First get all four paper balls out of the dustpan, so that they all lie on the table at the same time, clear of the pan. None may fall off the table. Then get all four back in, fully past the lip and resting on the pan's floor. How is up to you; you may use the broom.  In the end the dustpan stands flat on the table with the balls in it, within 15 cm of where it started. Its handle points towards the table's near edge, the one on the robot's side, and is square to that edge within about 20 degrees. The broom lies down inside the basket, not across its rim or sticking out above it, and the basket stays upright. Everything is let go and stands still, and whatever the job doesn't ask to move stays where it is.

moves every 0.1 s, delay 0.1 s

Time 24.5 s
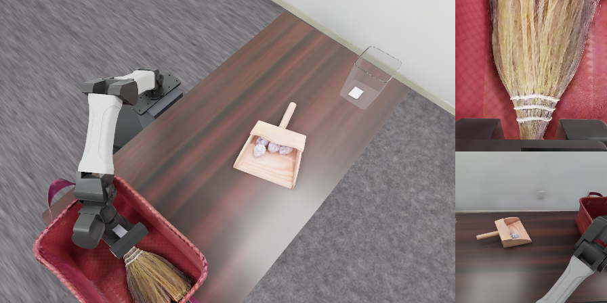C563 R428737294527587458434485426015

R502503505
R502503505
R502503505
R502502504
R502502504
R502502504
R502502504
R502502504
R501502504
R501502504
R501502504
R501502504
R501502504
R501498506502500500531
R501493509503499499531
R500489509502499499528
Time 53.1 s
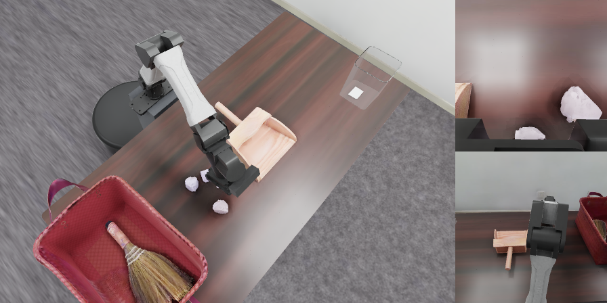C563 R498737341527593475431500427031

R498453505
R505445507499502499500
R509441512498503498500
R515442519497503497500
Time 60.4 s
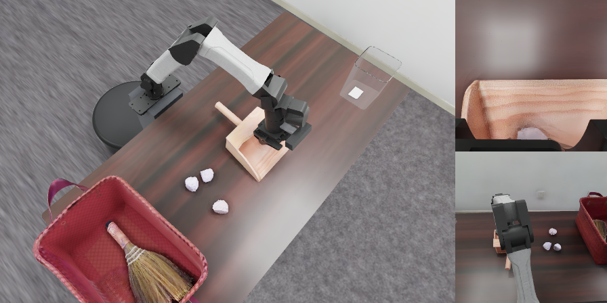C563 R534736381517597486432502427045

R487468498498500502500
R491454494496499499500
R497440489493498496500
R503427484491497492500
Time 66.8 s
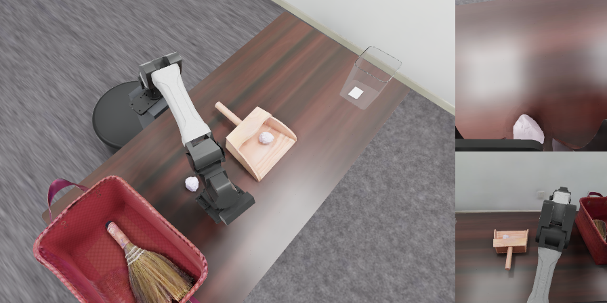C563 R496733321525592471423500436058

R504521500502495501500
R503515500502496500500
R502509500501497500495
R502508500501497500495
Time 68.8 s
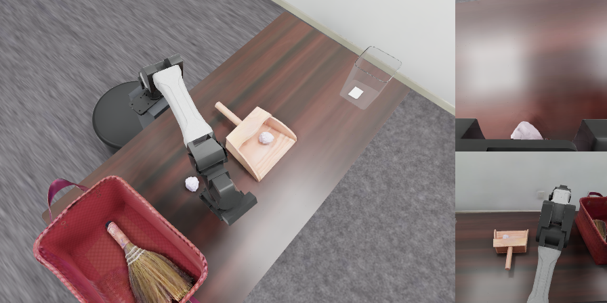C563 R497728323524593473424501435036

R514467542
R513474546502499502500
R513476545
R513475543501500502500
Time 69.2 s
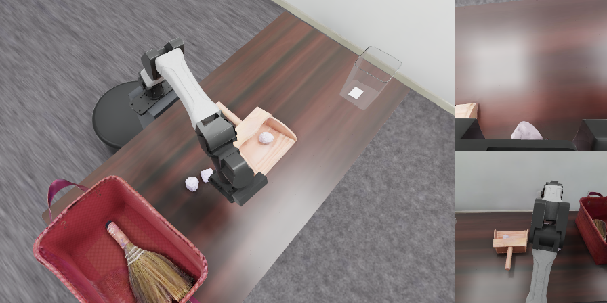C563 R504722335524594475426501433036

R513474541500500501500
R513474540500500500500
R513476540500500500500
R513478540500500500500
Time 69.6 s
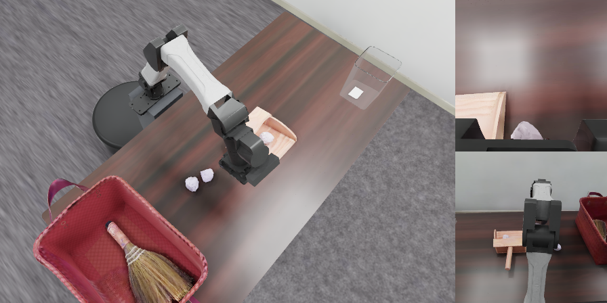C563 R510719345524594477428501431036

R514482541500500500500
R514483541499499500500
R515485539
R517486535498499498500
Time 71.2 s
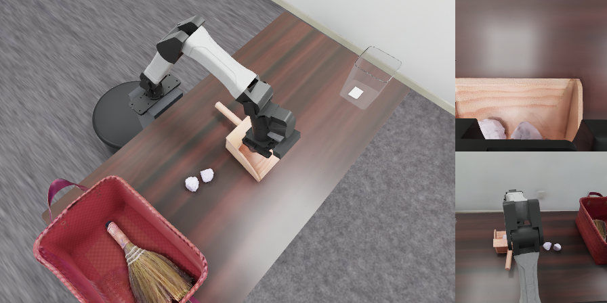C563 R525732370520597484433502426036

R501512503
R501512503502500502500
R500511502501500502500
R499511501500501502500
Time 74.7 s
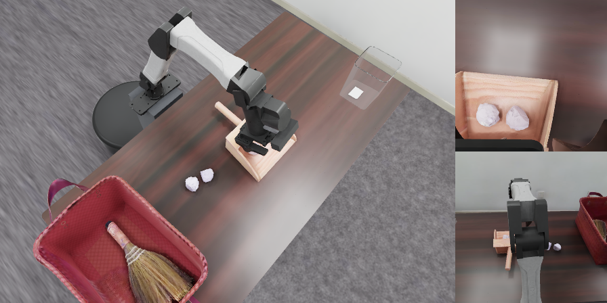C563 R519717365525595483441501419058

R471482483497484492500
R471481483496483491500
R472480482495482491500
R472481483494482491500
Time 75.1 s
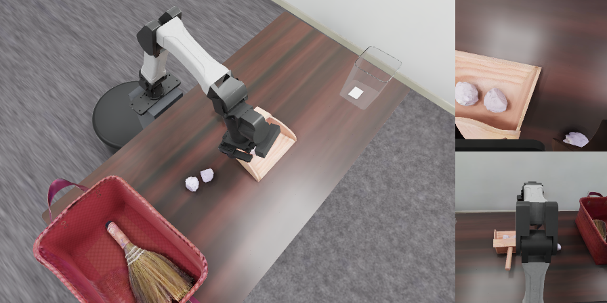C563 R507718360527595487450502413057

R472483484494482491500
R473483483494482490500
R473483482493483489500
R476487482493485490500
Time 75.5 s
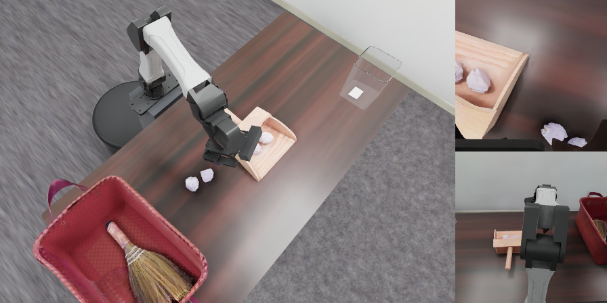C563 R496718354532594489461502408057

R478491483493488491500
R482498487494490494500
R486501490495493496500
R489501492496495497500
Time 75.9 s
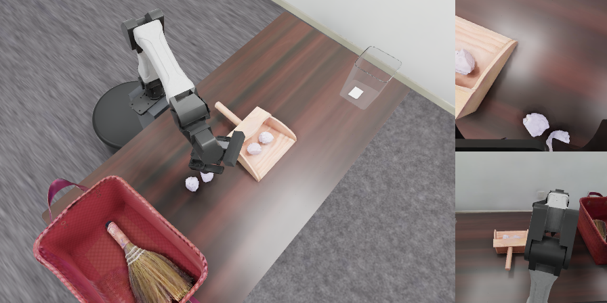C563 R486722350535593490468502405057

R494496493496496497500
R495496494497497497500
R495498495498498498500
R494500497
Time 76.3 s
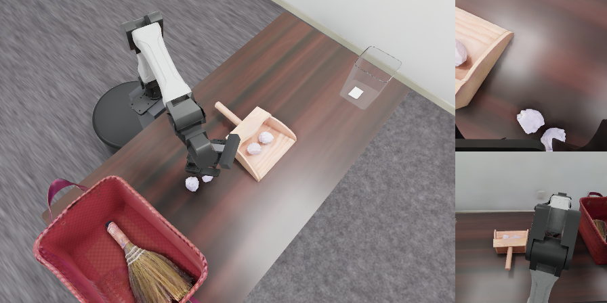C563 R484724348535593489470500405057

R494502497500499499500
R495502498
R499499499500500499500
R502499502501501499500
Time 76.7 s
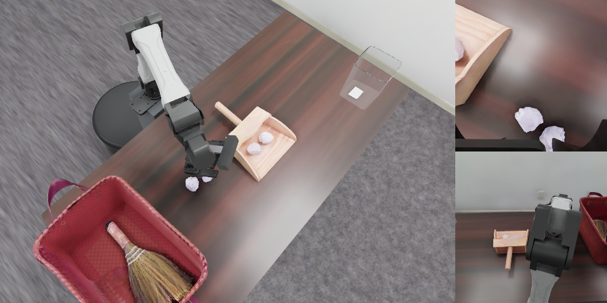C563 R483724348534593489470500405057

R503499503
R502499503
R501499502
R501499501
R501498501
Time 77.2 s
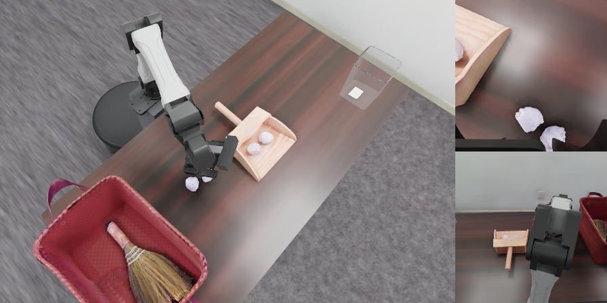C563 R483725348534593489469501405057

R501498501
R501498501
R501498501
R501498501
R501498501
R501498501
R501498501
R501498501
hold
R507507497500501497500
R513516493498501495500
R515526494499500495500
R514533497501499496500
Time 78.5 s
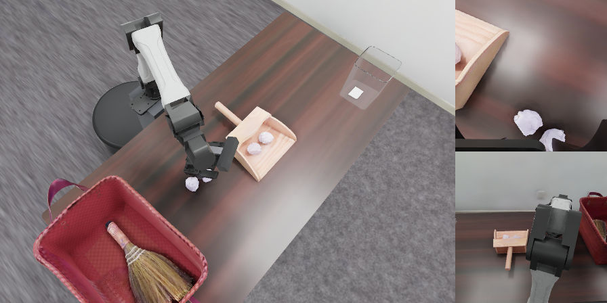C563 R484726348536593488467500405057

R513532500502499497500
R512527501502499498500
R510519501
R508513500
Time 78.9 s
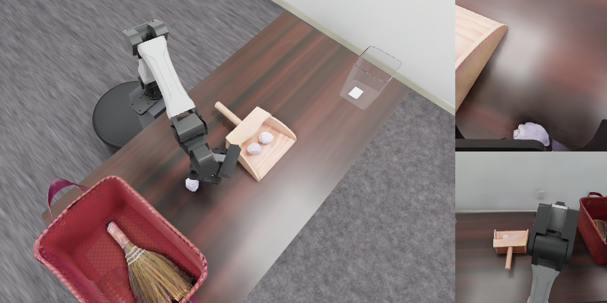C563 R487735348537593491468503405057

R505509500501499498495
R504506500501499499495
R504505500501499499490
R504504499500499499490
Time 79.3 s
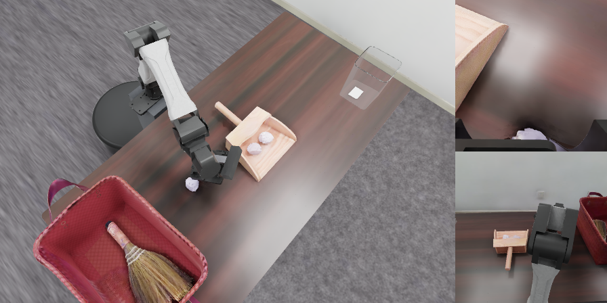C563 R487738349537592491468504405049

R504503499500499499490
R504503499500499499490
R503503500500499499495
R503503500500499499490
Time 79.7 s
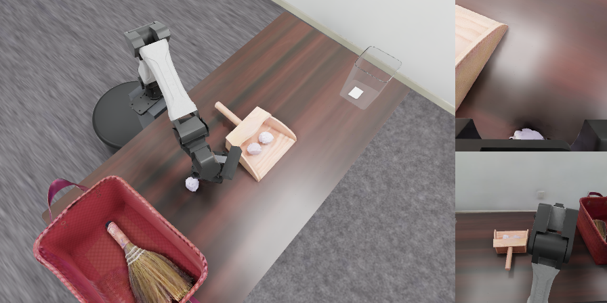C563 R487738348537592491468504405040

R503503500500499499495
R503503500501499499495
R502488501500500499495
R501473502500500500505
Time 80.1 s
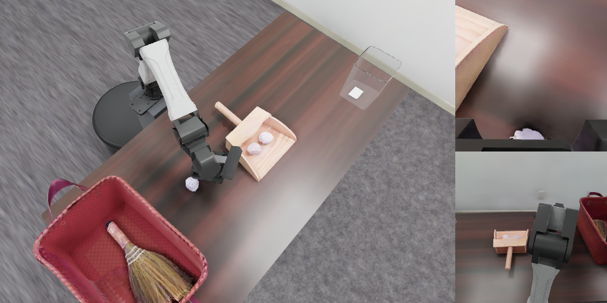C563 R488738348537592491468504405039

R500460502499501500500
R501446501498502500500
R505441500495505500500
R508440502493507500500
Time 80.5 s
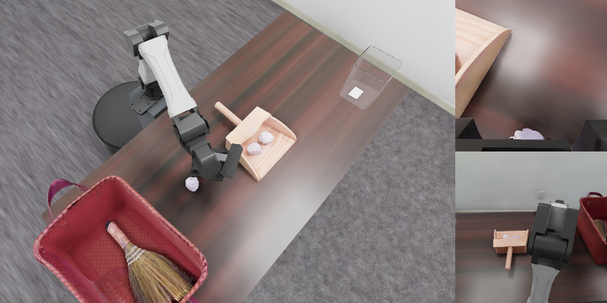C563 R488731349537593492467505406039

R515449510494509501500
R520458517496510501500
R525466520497511501500
R527469520497512501500
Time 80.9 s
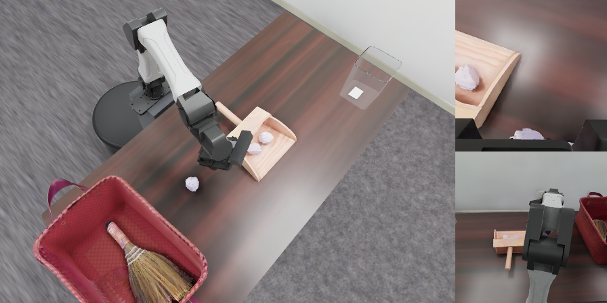C563 R497720353537592487462503408039

R528473518497514501500
R530477515497514501500
R531485513498514502500
R532493512499514503500
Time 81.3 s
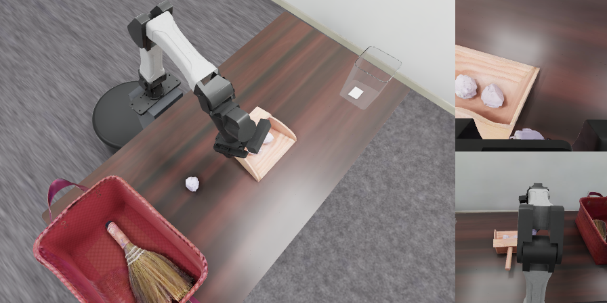C563 R507716360536592484455502411039

R533500511500514504500
R532503512500514504500
R532500512500514504500
R533496512499514503500
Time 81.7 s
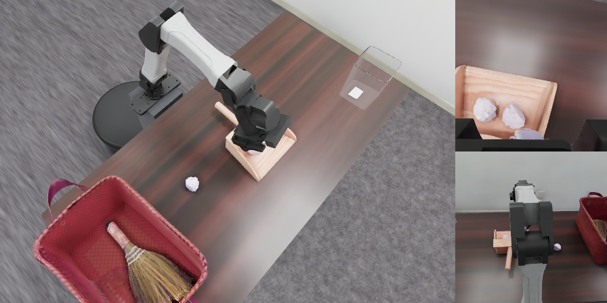C563 R520717365533593482447502415039

R535494510498514501500
R535495510497513501500
R536497508497512500500
R537499505496511499500
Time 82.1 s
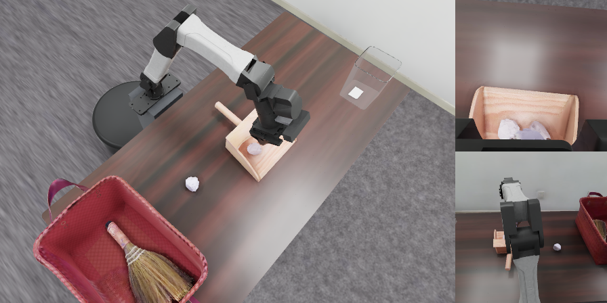C563 R535717370532592478439503421039

R537504500496509496500
R536508495495507494500
R520520496497505497500
R508527497498504500500
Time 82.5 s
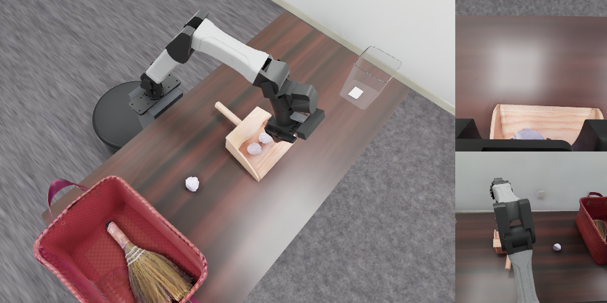C563 R545721373534591476435504424039

R495532503501503504500
R486537510504502508500
R482534516508500509500
R482529520509499509500
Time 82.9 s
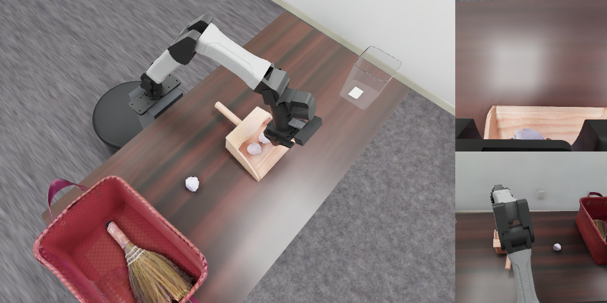C563 R542730375528594479433503426039

R484522519509498508500
R482516517508499509500
R480511515506500511500
R477510513505501512500
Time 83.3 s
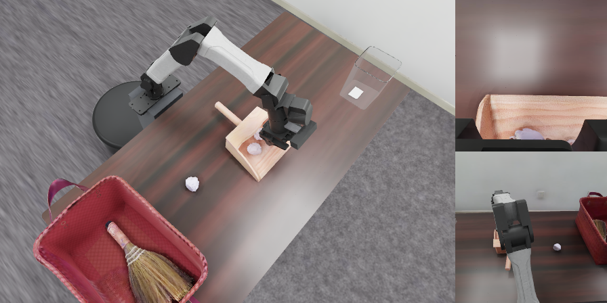C563 R538734378524596484433504426039

R480509511504501510500
R482508508503501509500
R483508505501501509500
R488507503500500507500
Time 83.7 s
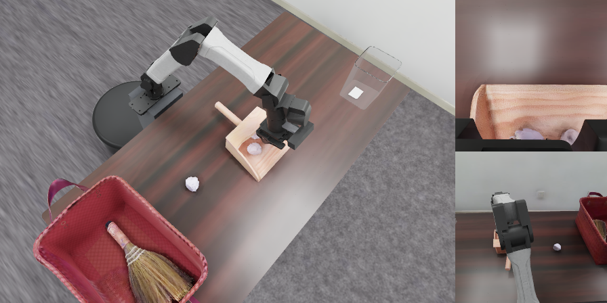C563 R535735380519597486433503426039

R493506501500500505500
R496506499499500503500
R499506497498500502500
R500505497
R500505497
R500505497
R500504497
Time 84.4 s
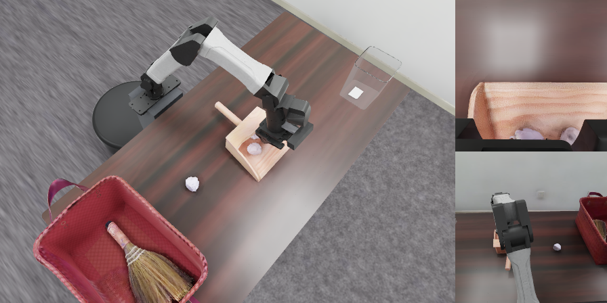C563 R535736380518597487433502426039

R500504497
R500503497
R501501497
R501500497
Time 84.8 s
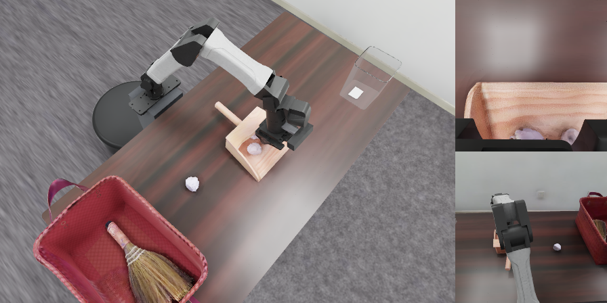C563 R535737380517598486433501426039

R501500498
R501500498
R501500498
R501500498
R501500498
R501500498
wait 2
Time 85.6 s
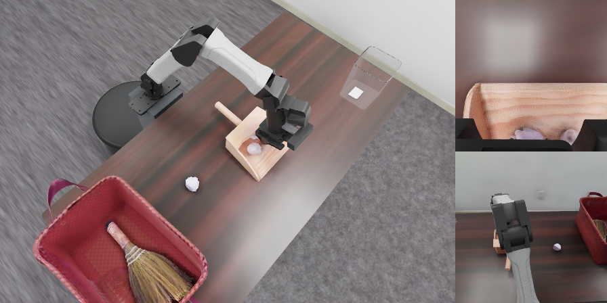C563 R535737380517597485433500426039

hold
R501495500500500499514
R501490500499500498513
R494486502500500501508
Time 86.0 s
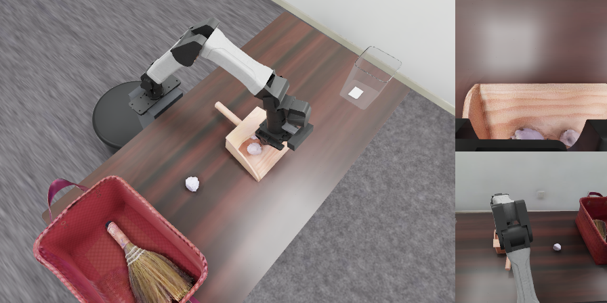C563 R535737380516597485432500426054

R487483505501500504500
R491469504500500501500
R496454501498500498500
R503441497496499494500
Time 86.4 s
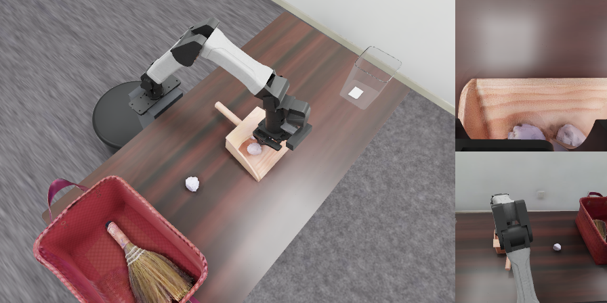C563 R533736380513598486432499426051

R505432495495499491500
R501431493494498490500
R496433491494497491500
R486446487496496492506
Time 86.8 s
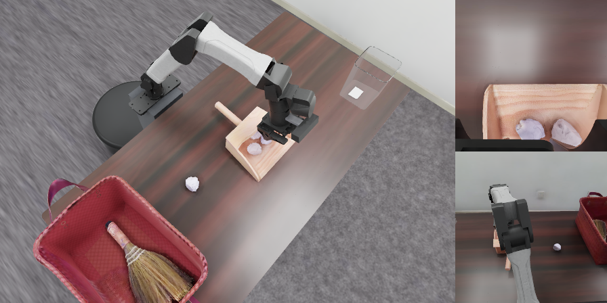C563 R537724378520596482433500426051

R479458483497496493506
R467472482499497495500
R460483482501498496500
R457489482502498497500
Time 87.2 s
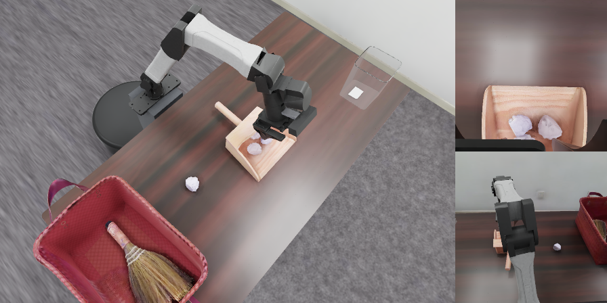C563 R530715373524595478434500425057

R460489482501497495500
R462486481500497494500
R462484481499497493500
R464483480498497493500
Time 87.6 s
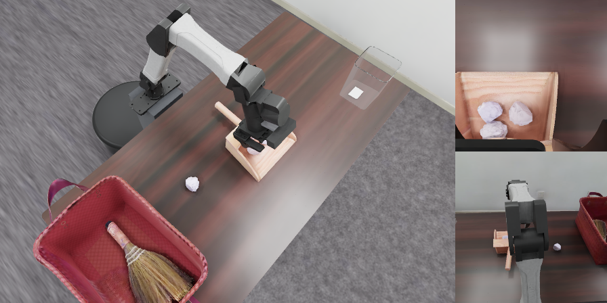C563 R518717367522595480433500426057

R464484480498497493500
R464486480497497493500
R463487480497497494500
R463487480497497494500
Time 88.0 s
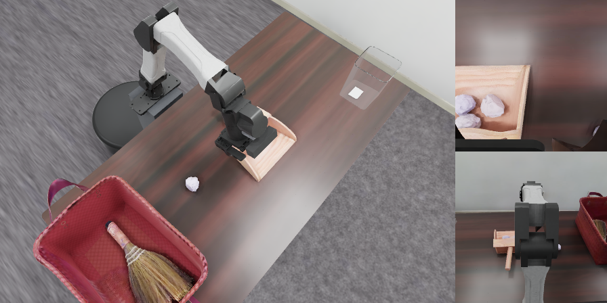C563 R504717359523595478431500427057

R463486480497496493500
R463487481496496493500
R462487482496496493500
R465487481495496492500
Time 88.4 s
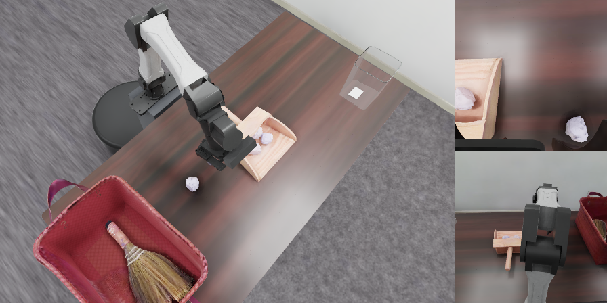C563 R491717352525594477430500428057

R467487480494496491500
R469493481495497492500
R472497483496497494500
R477504488497497496500
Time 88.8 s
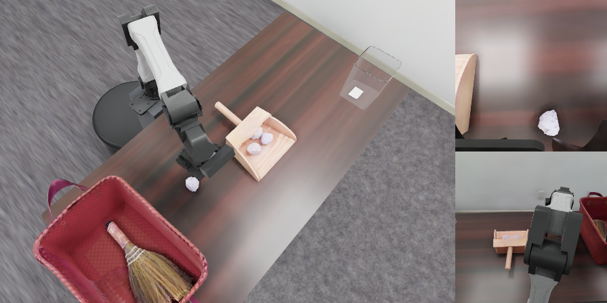C563 R480718344527593474429501429057

R482508493499497498500
R486512497500498499500
R489510498501498500500
R489511499
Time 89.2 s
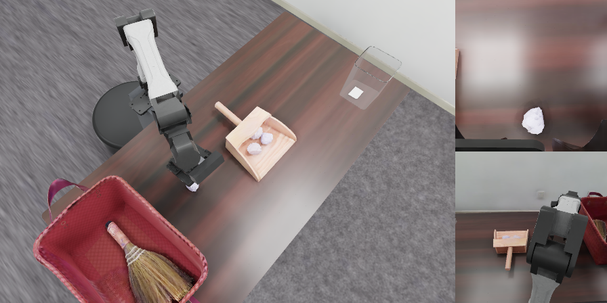C563 R475720342527592472430499429057

R488511500502499500500
R488511501502500501500
R488511502
R494508504502501500500
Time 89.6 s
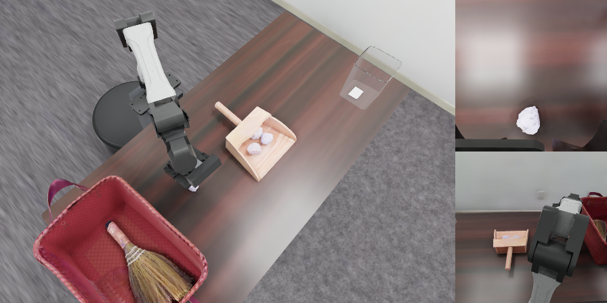C563 R473722341526593473430499429057

R497506505502502499500
R500503505502503499500
R500503505502503499500
R499503505502502499500
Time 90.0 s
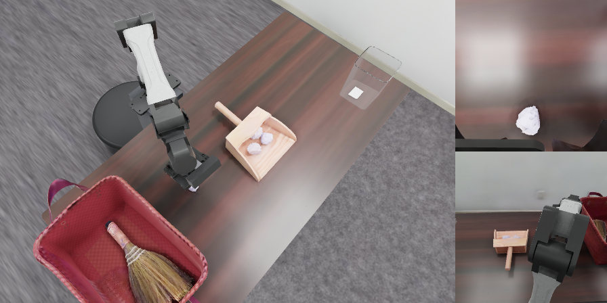C563 R473723342526593473429500430057

R497503505
R497503505
R497503505
R497503505
R497503505
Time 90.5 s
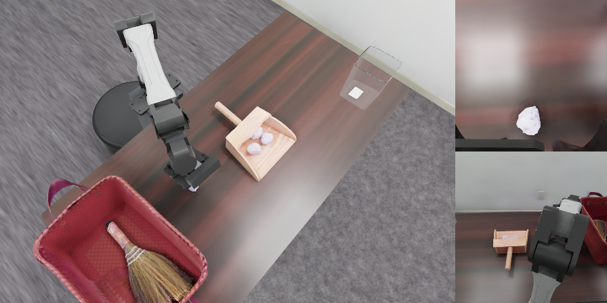C563 R473724342526593473428500430057

R498502504
R499499502
R500498501
R499498501
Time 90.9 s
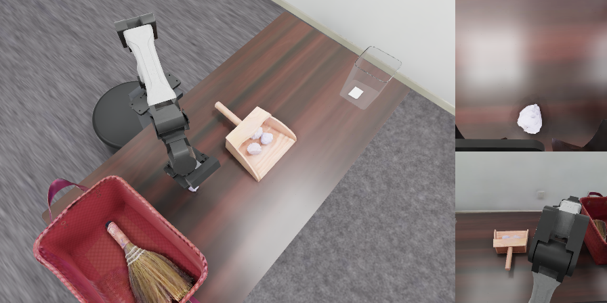C563 R473725343525593474428500431057

R499498501
R499498500
R500498501
R500498501
R500498501
R499498500
R499498500
R504507495499500497500
R508516490497500496500
R509525491499500496500
R510531494501500497500
R510529497502499497500
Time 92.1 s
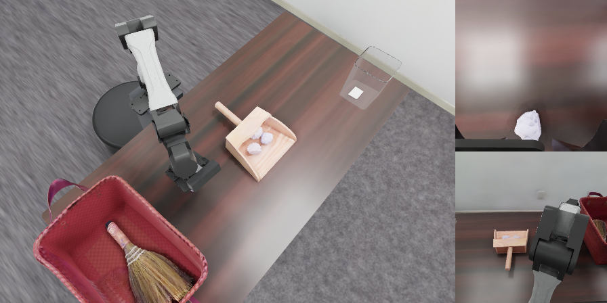C563 R474731341526593473428500431057

R510524500502499496500
R509516500502499496500
R508511500501499496500
R508506500501498496495
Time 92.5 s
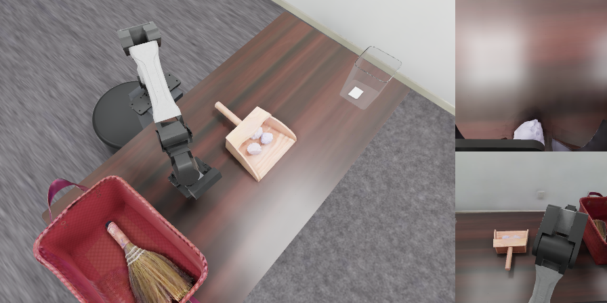C563 R474737341526593475427502431057

R507503501501498497495
R506502502501499497490
R505502502501499497490
R505502502501499497495
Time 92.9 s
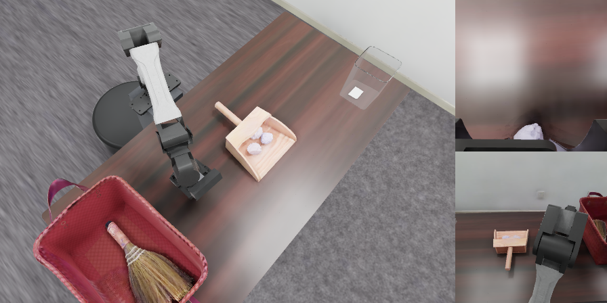C563 R475738340527593474427502431038

R505502503502498498490
R505501503502498498490
R505501503502499498490
R504501503502499498490
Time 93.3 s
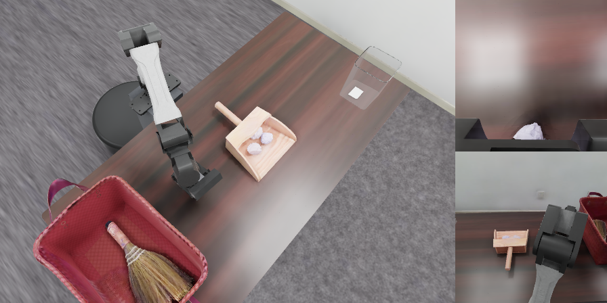C563 R475738340527593474427502431034

R504501503502499498495
R504501503501498498490
R504501503501498498495
R504501503501498498495
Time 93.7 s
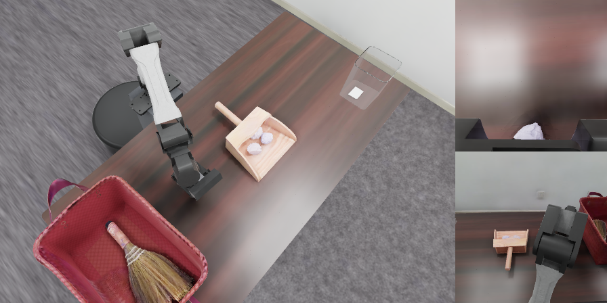C563 R475738340527593475427502431033

R503487504501499498495
R503472505501499498505
R503459505
R503446504499500498500
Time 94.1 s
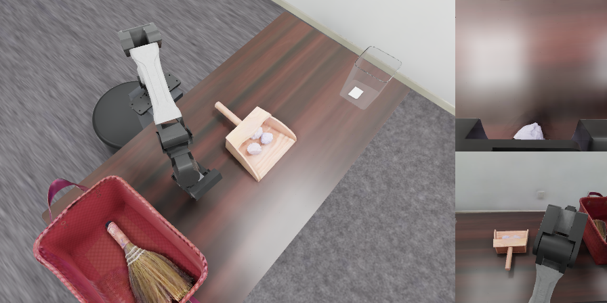C563 R475738341527593476427503431033

R508439501496501498500
R511439502494501498500
R518450509495501499500
R522461516496501501500
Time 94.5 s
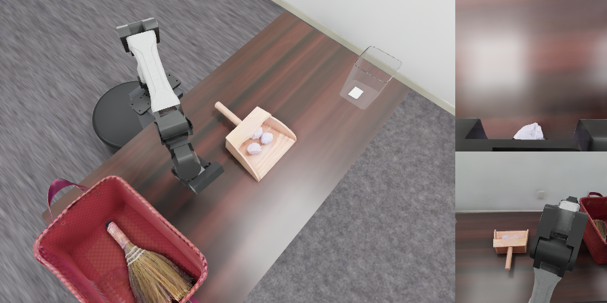C563 R478724341529592473427503431033

R525468521
R528470522498501501500
R528468519497502500500
R529466518496502499500
